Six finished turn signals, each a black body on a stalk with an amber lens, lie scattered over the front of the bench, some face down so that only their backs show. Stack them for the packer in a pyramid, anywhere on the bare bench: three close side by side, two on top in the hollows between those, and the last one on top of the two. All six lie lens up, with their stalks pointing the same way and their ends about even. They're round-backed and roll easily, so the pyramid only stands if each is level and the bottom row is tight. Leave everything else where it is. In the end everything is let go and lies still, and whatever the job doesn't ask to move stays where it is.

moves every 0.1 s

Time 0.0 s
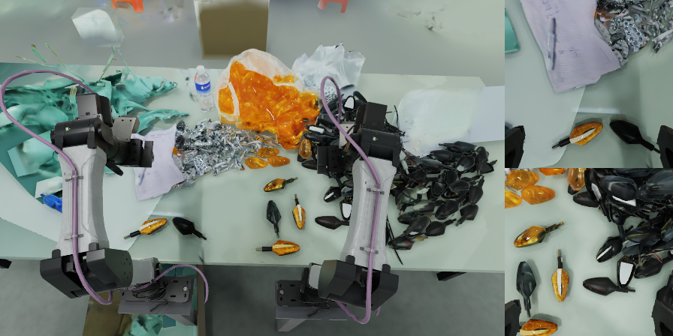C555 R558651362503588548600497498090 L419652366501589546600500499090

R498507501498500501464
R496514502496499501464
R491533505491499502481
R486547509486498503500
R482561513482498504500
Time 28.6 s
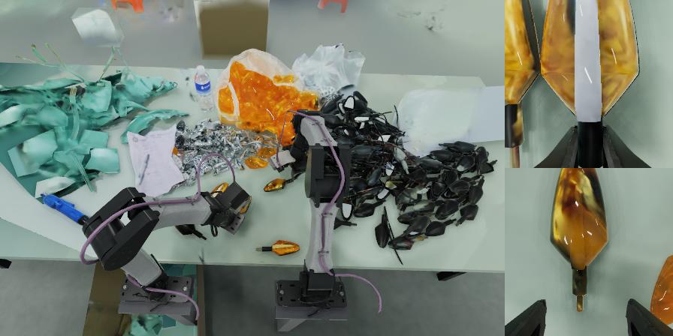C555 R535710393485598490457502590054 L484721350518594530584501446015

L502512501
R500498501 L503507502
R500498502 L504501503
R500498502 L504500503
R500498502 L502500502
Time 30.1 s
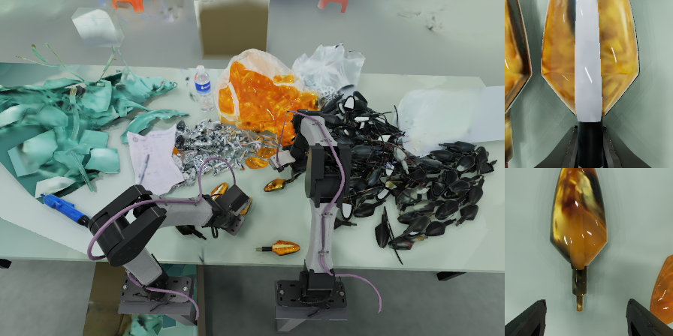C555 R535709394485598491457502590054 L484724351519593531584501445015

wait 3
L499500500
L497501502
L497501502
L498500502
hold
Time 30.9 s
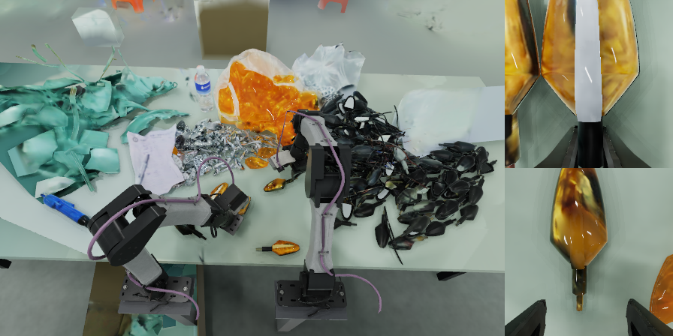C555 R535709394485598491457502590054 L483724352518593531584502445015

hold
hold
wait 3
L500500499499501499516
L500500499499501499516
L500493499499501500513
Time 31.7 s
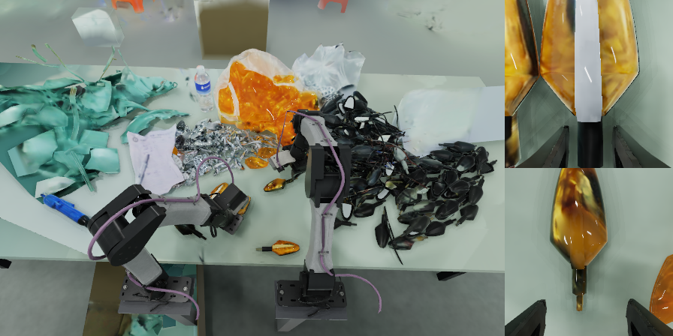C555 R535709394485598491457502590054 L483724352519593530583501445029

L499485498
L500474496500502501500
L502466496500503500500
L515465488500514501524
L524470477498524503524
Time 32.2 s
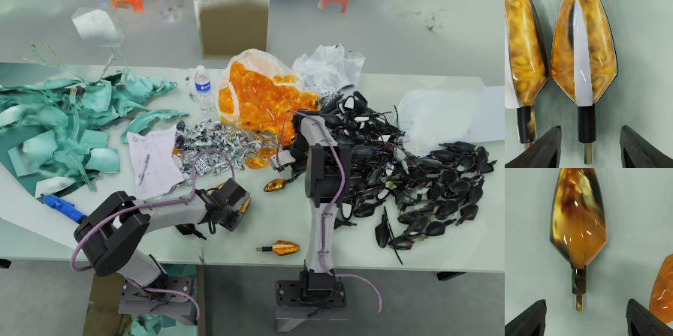C555 R535709394485598491457502590054 L485715351522593530580501440045

L536479465497536504514
L542485459497543505500
L545490457497547504500
L546495457497548504500
L540498462498543503500
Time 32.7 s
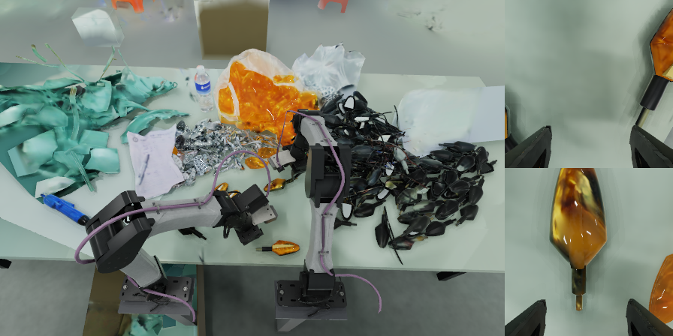C555 R535709394485598491457502590054 L503710337532594514537501407052

L536498466498538502500
L525498475499528501500
L519498481499521501500
L509499488499513501500
L506499492498507501500
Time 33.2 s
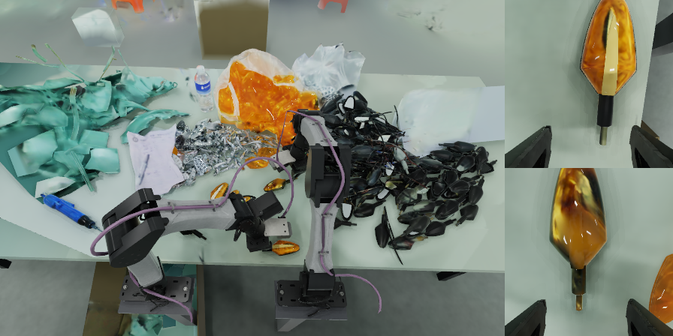C555 R535709394485598491457502590054 L512710329534594504508501400052

L503499495498504501500
L503498496498503501500
L503498496
L504498497
L503499497
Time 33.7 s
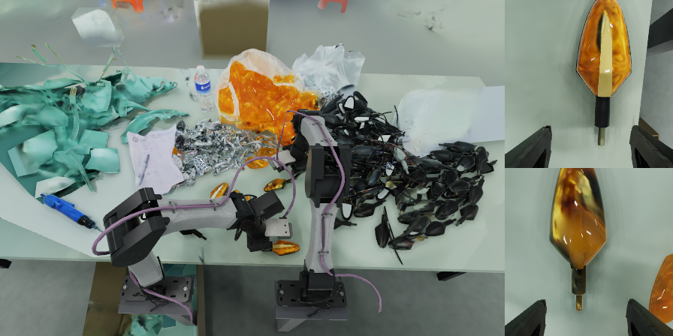C555 R535709394485598491457502590054 L512709329534594502505500400052

L501500497
L500501497
hold
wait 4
L501505498
L502511496
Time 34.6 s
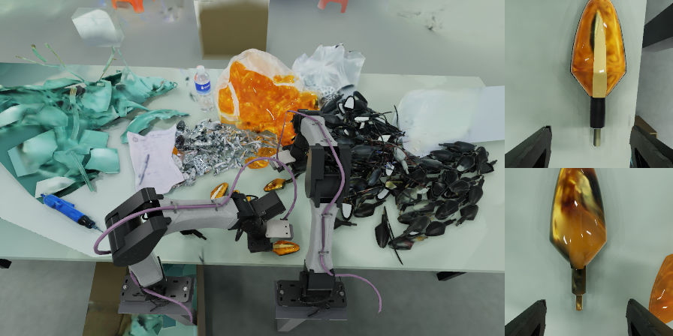C555 R535709394485598491457502590054 L513710328533594500504499400052

L502524495501501500500
L500536496
L498538497
L499532500
L502519503502498498500
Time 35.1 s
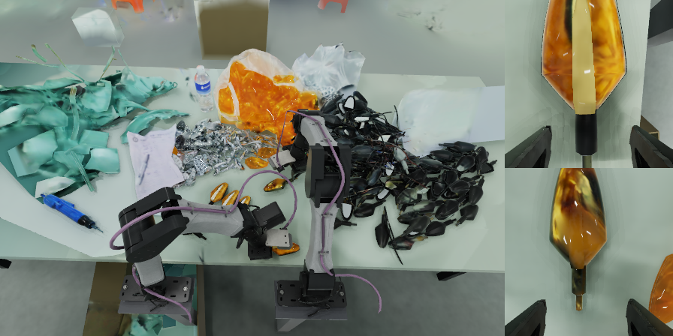C555 R535709394485598491457502590054 L513721325531595499502498400052

L502511504502498497500
L500507503502498498500
L498506502
L496506502
L495507501
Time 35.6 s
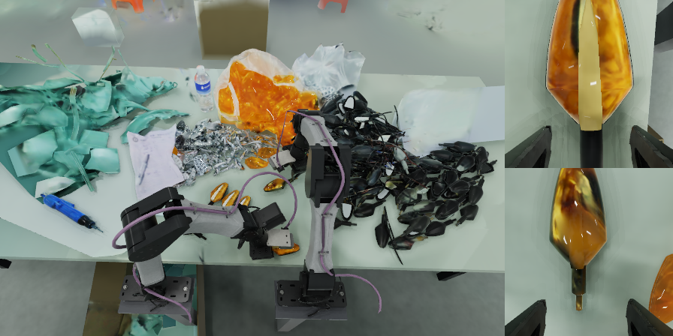C555 R535709394485598491457502590054 L515722326535594500502500400052

L494507501
L494506501
L497503501
L499501502
hold
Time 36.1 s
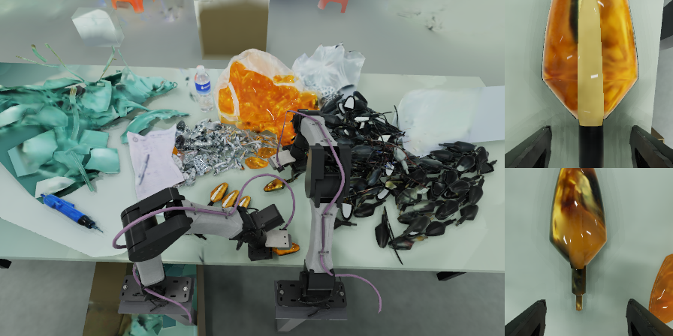C555 R535709394485598491457502590054 L513723326534594501503500400052

hold
hold
hold
L499500499499500501460
L500500499499500500460
L500500499499500500464
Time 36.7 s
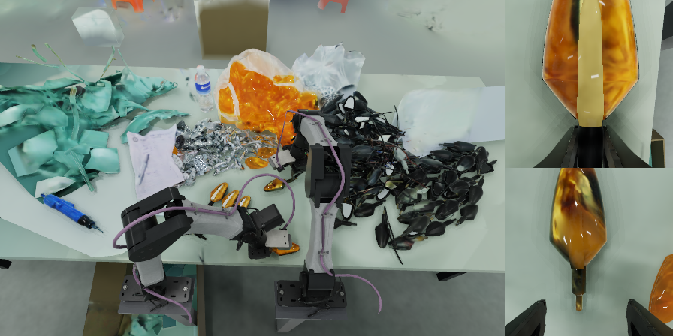C555 R535709394485598491457502590054 L513723326534594501503500400015

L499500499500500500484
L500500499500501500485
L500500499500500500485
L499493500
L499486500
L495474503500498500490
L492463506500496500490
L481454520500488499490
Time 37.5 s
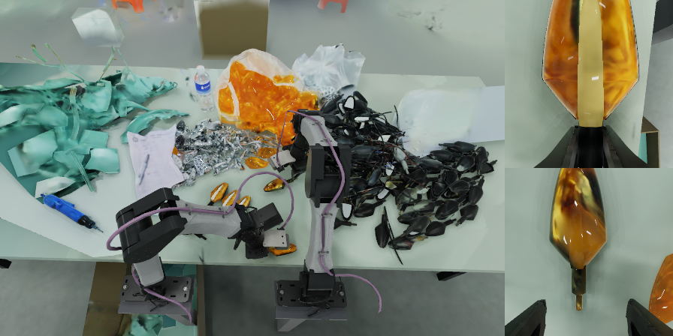C555 R535709394485598491457502590054 L510721325530595500504499400015

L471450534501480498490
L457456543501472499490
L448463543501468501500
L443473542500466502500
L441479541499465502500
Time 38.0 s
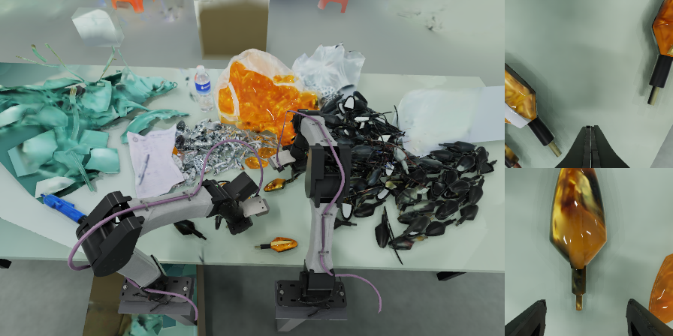C555 R535709394485598491457502590054 L493705344530594513543499410000

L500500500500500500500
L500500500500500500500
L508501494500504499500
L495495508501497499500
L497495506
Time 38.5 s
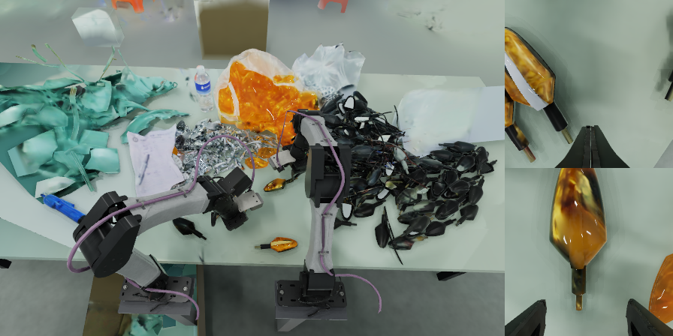C555 R535709394485598491457502590054 L491706345528595513547498412000

L500495503
L499495503
L506496498502504499540
L512497493503507499540
L528500481503516498540
L543503470503524498516
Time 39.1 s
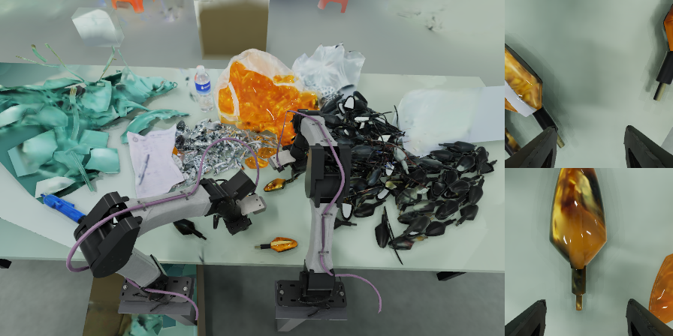C555 R535709394485598491457502590054 L494706341529595512540499408049

L549506468503526498508
L550505471503525497500
L541500481504519496500
L533497488503514495500
L522495495502508496500
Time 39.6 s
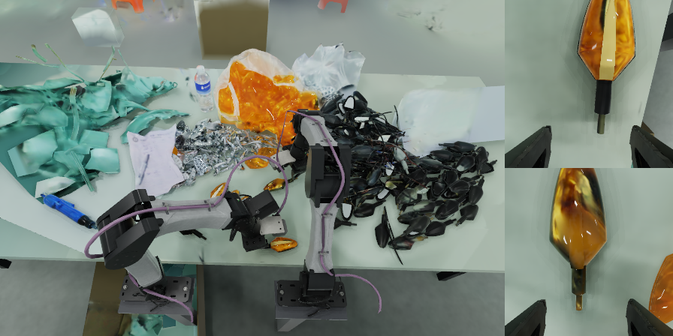C555 R535709394485598491457502590054 L507709330531595505516500401053

L515495499502505496500
L511495501501503497500
L510495501501503497500
L509496500501503497500
L509496500501503497500
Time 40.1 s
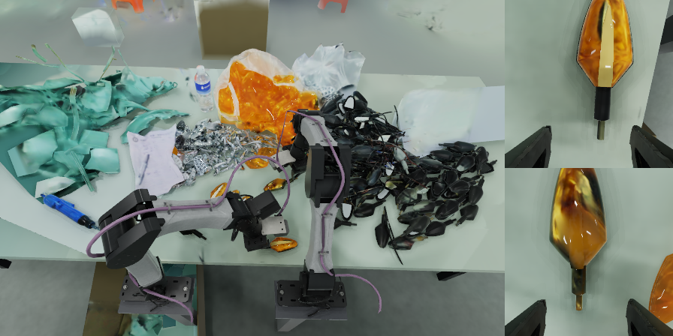C555 R535709394485598491457502590054 L509709330532595506514501401053

L508496500501503498500
L506497500
L504498500
hold
hold
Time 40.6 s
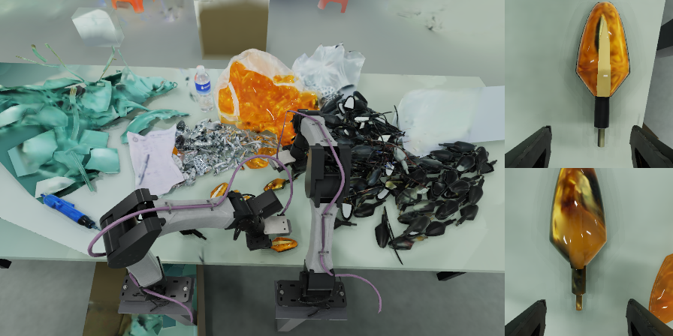C555 R535709394485598491457502590054 L511708331534594506512502401053

hold
L500506497
L501512495499501500500
L501526495
L499539495498500501500
L496541495
L497533497
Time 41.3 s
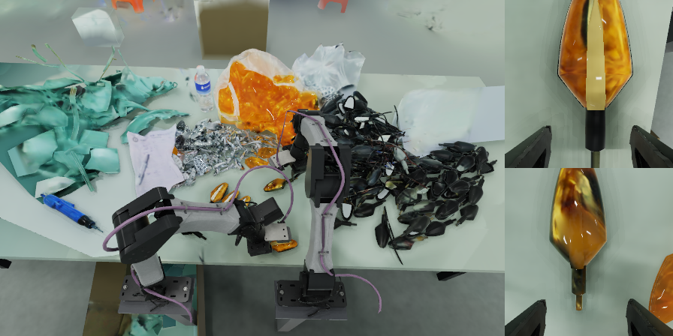C555 R535709394485598491457502590054 L512717329532595504510500400053

L500519500
L501512501
L499508500
L495507498
L493507497
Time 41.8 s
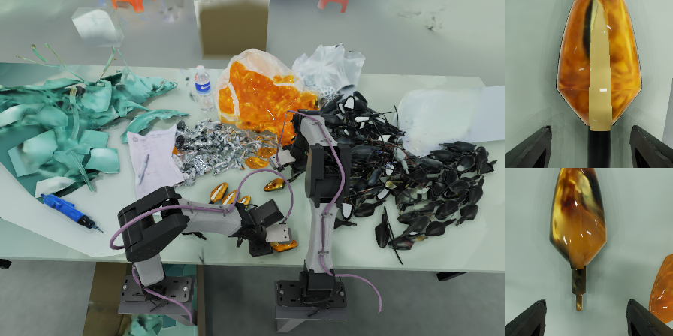C555 R535709394485598491457502590054 L514721330535593505510501400053

L492507497
L492507497
L492507497
L493506497
L496503499
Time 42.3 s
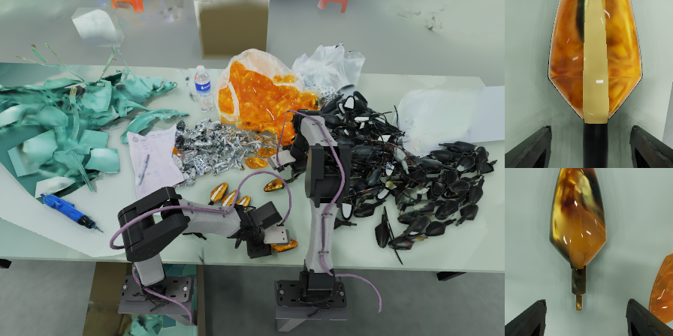C555 R535709394485598491457502590054 L512723329534594504510501400053

hold
hold
hold
L500500500500499500460
L500500500500500500460
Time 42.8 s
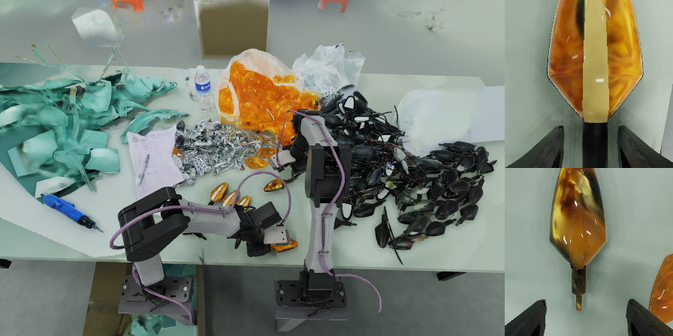C555 R535709394485598491457502590054 L512723329534594504510500401025

L500500500500500500464
L500499501500500500484
L500499500500500500485
L500500500500500500485
L500491500
L500483500
L493470505500497500490
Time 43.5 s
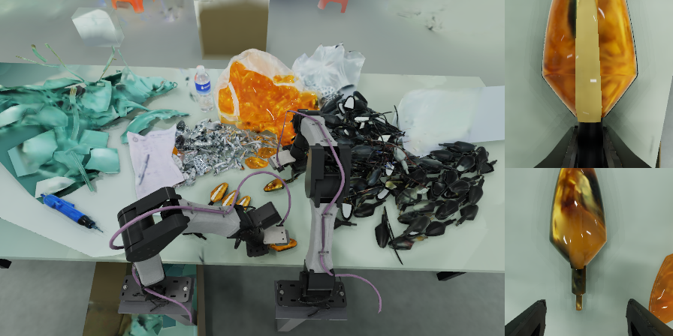C555 R535709394485598491457502590054 L511722328532595503510500401015

L487458510500494500490
L474450526501484498490
L460449540501475498490
L445458547501468500490
L438466547500465502490
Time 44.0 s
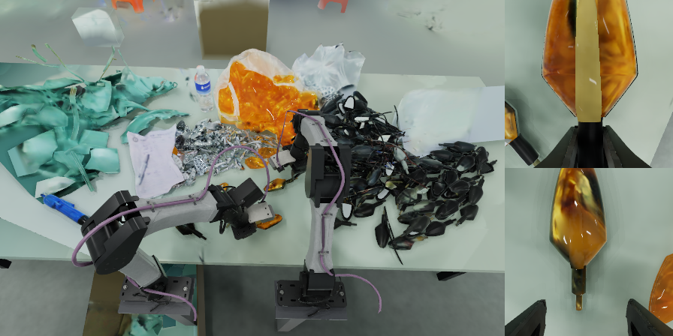C555 R535709394485598491457502590054 L497707341533594512537499407015

L435475546499463503490
L434480546499462503490
L438486543500464503490
L444489541501466502490
L460496532502474501490
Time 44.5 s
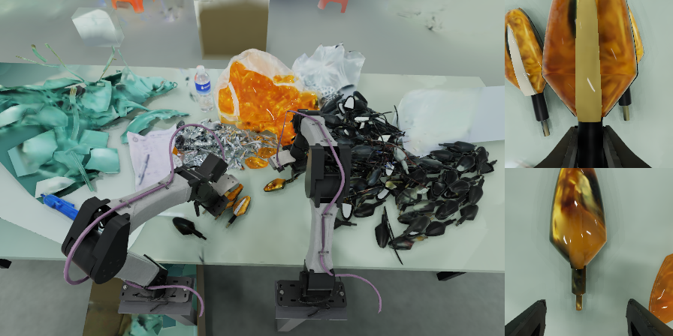C555 R535709394485598491457502590054 L472703357520595522576499435015

L473502525503481500490
L487507516503490500490
L495514511503495500490
L497511508502497500490
L499504508503498500490
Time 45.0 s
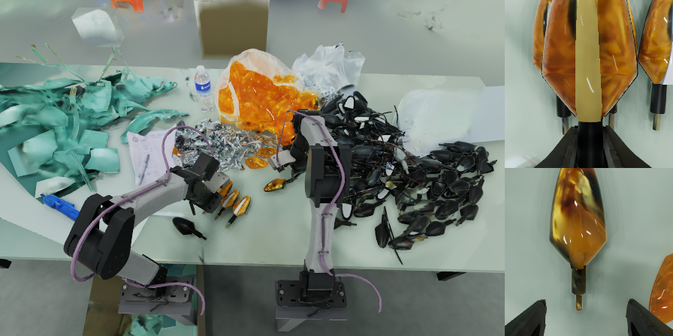C555 R535709394485598491457502590054 L467708360517596524583499444015

L500497509504499499490
L499496508504499499490
L499497507503499500490
L498497506
L499497505
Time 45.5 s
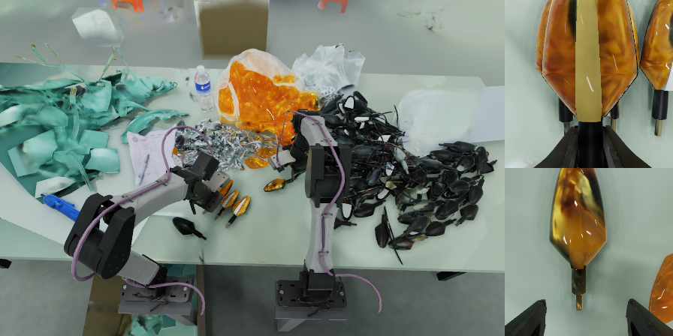C555 R535709394485598491457502590054 L467708361518595525583499445015

L499497504
L499497503
L500497502
L500498502
L501498501
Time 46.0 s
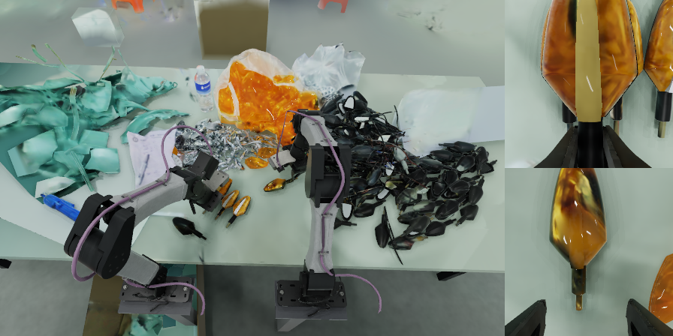C555 R535709394485598491457502590054 L466708362517595526584500445015

L501498501
L501498501
L501498501
L501498501
L501498501
L501498501
L501498501
R502506498 L501504500503500499490
R504511496500501499500 L501510499505501498490
R505525494501501498500 L500515498504501499490
R505534495502501497500 L499519496
R505531501504501497500 L500514498
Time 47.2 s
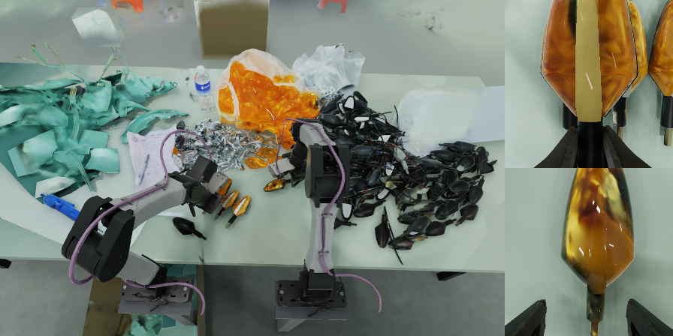C555 R536718389486598487457506590054 L466709363519593531584501445015

R505524508506501498500 L500511499
R504516511506501498500 L499510497
R503513507504501499500 L498511495
R503510504 L498512494497500502490
R503508502 L497512493497500502490
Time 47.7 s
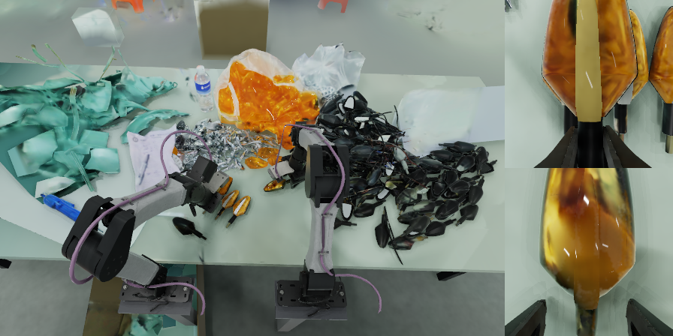C555 R536721391486599492457501590054 L467709364520592533584502445015

R503507500 L497510494497500502490
R503507500 L498507495
R502507499 L500503498
R502505499 L500501498
R501504499
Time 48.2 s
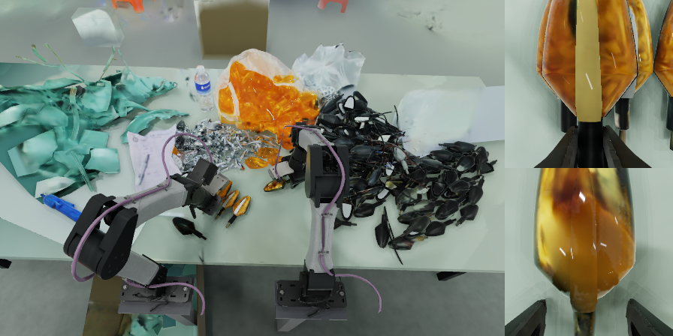C555 R536722392487599493457501590054 L466712362518594530584502445015

R501504499
R500503499
R500503499
hold
hold
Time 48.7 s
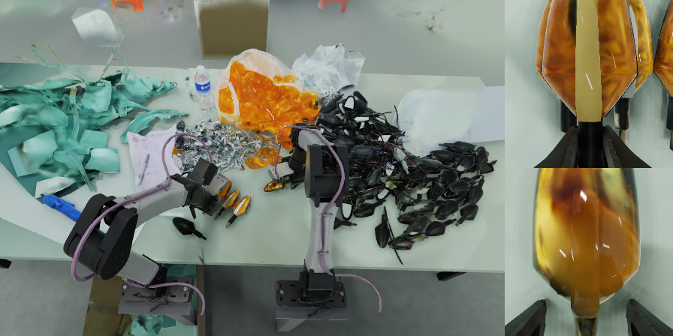C555 R536723392487599492457501590054 L466712362518594530584502445015

hold
hold
R500499499500500500460 L500502500
R500500499500500500460 L500504500
R500500499500500500465 L500505500
R500499500500500500485 L501505501
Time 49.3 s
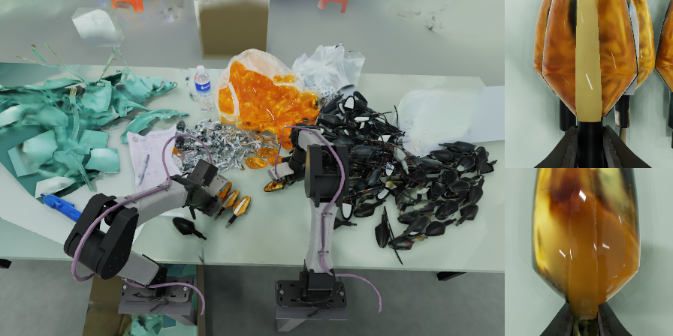C555 R536723391487599492457502590015 L466713361518594530584502445015

R500499500500500500486 L501502502
R500499500500500500486 L502501503
R500492500500500500486 L501500503
R500484500 L501500503
R497476498499504499490 L501500502
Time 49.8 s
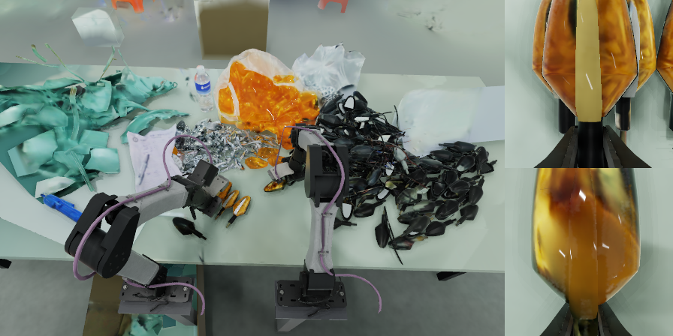C555 R536723391487599492457502590015 L466713362518594530584502445015

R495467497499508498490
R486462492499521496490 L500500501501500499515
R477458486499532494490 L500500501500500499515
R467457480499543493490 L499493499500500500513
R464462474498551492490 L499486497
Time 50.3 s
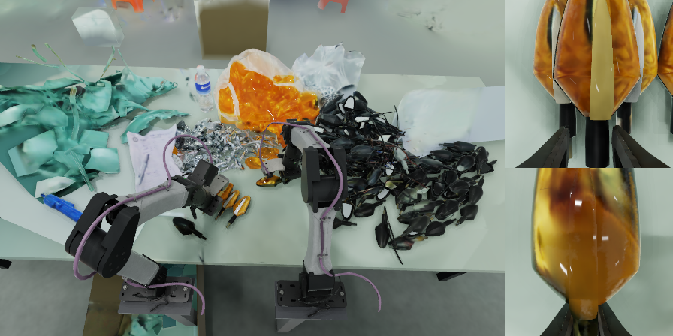C555 R529714386492599491486508599015 L466713362518593531584502445028

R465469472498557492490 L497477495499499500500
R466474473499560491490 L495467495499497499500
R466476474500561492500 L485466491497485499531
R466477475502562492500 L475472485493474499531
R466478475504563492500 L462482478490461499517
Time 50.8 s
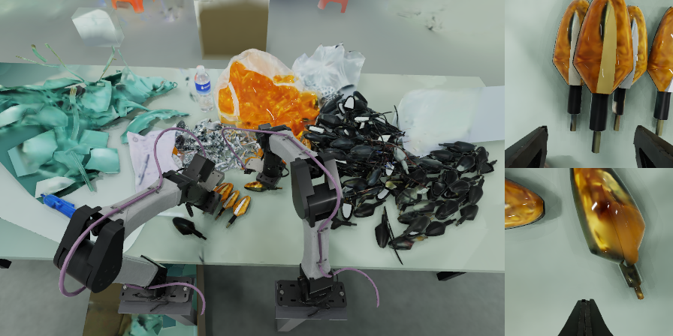C555 R514708375499600491551508585000 L463704360516593532590499457058

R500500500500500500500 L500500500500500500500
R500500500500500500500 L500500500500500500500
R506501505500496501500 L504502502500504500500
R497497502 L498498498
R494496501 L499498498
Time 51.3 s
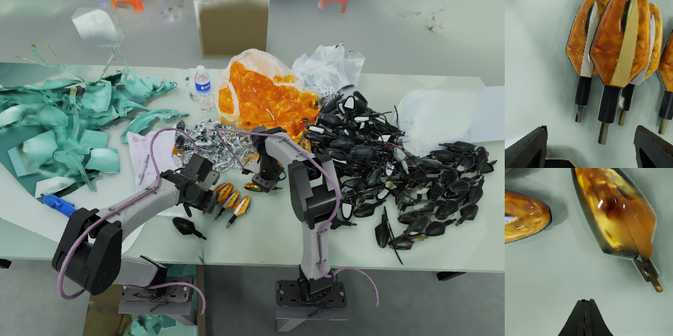C555 R513708373500599490558508581000 L462704360514594532592499461058

R496496502 L499498498
R497496502 L499498498
R497496502 L499498498
R499496505500495504540 L497495496498496499523
R502496508499490507540 L495492494497492499523
R507495517498477517539 L489491490494479499512
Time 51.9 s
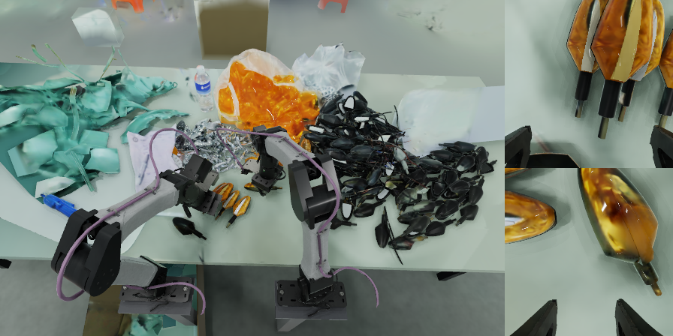C555 R513708374498599490553510584042 L461704359513594530594498465080

R512497524496466525515 L485490487492467498500
R514499525498461529508 L480493484491455498500
R510499520501458530500 L476497480490448499500
R501497509502464526500 L473500478491443501500
R497495504503471522500 L472502478492440503500
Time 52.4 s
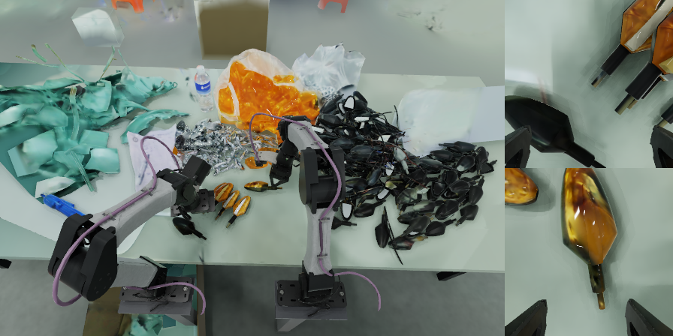C555 R520708384474595484515521597053 L454703352502597523598494518080

R493495499502481515500 L471504478495440504500
R494496497501488510500 L470506477497440505500
R495497498500493507500 L472509478498446506500
R496498499499496505500 L473512478499452507500
R497498499499498504500 L477513481499464508500
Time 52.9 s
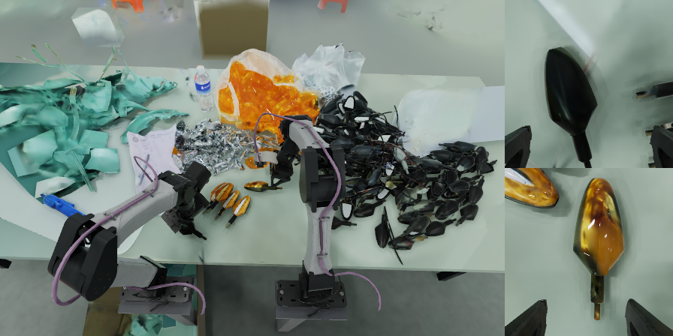C555 R519707384469593481501520598053 L447706346487598516568497573080

R498499499499499503500 L482512485499474507500
L487509489499484506500
L489506492498490506500
L491504493498495506500
L492504494498497505500
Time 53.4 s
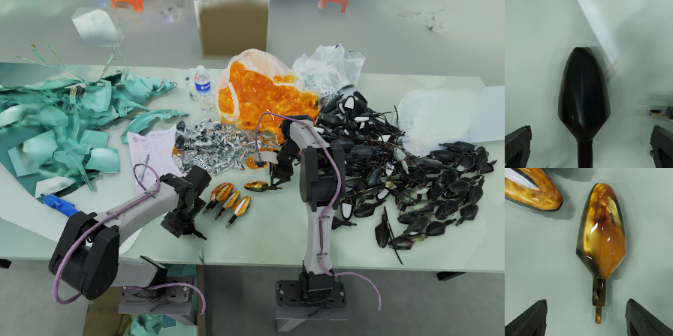C555 R518707384466592480499521598053 L445708344483598514554497584080

L492503494498498505500
L492503494498499505500
L493503494498499505500
L494502494498500504500
L496501496498500502500
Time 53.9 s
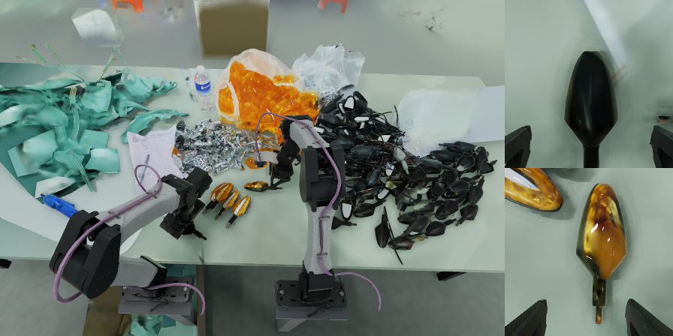C555 R518707384466592480499521598053 L443708343479597513553500585080

L498500497
hold
hold
hold
hold
R502506501502500500494 L502506501
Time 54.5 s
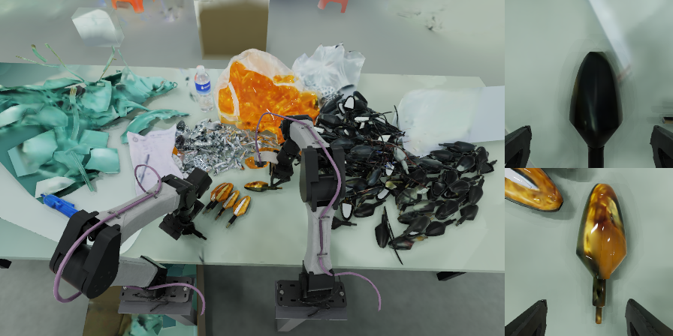C555 R518707384466592480499521598052 L443708343478597512553501585080

R503512501503500500494 L504511500
R504527501504501500500 L505524501
R504538502505500500500 L507533503
R503536504505500500500 L507532505503500498500
R501530508505500500500 L508525509505500497500
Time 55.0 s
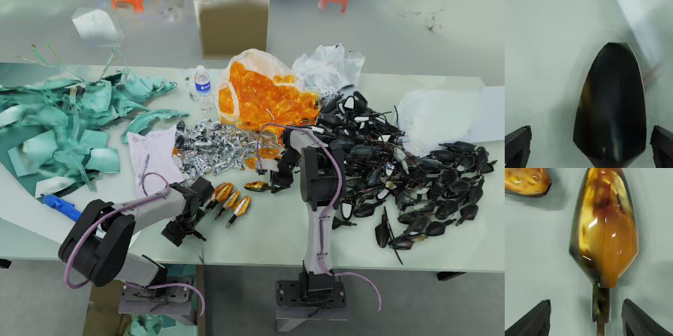C555 R519717382466592482500520598048 L442719340476597508554506584080

R500522508505499500500 L508515511505500497500
R501517505503499500500 L508510511505500497500
R501511502 L506505509504500498500
R501508500 L505502506503500498500
R501507499 L504501505503500498500
